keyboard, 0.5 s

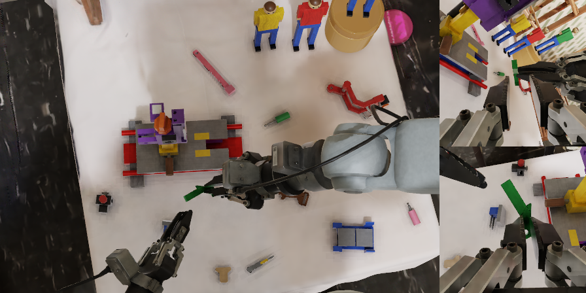R -18 1200 224, -69 72 0, -1 -1 100, 10. L -59 1185 174, 43 24 87, 51 -86 -1, 20. Camera 1359, 0 97 24, 100 0 0

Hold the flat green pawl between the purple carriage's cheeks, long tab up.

R> r3 s4 e2 j1 x10 L> d1 x1
